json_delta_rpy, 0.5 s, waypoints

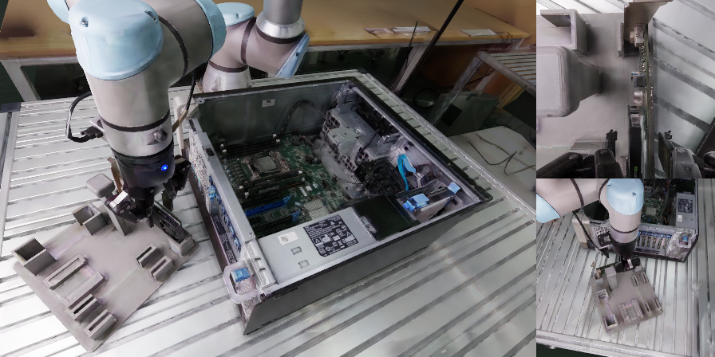R 422 -276 72, -2 -2 -100, -49 87 -1, 39. Camera 721 -273 495, -55 38 -74, 42 90 15

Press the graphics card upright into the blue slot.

{"arm": {"position": {"x": 1.0, "y": -0.3, "z": 2.5}, "rotation": {"roll": 0.0, "pitch": -0.1, "yaw": -0.1}}}
